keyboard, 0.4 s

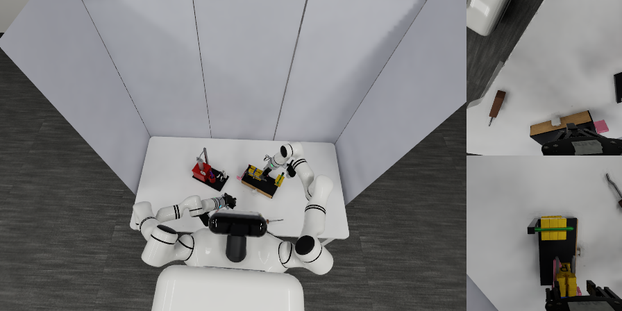R 161 1280 604, -25 96 13, -50 -1 -86, 50. L 5 1346 476, 52 77 38, -60 0 80, 0. Camera 1458, 0 88 48, 100 0 0

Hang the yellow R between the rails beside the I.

R> d5 r30 s2
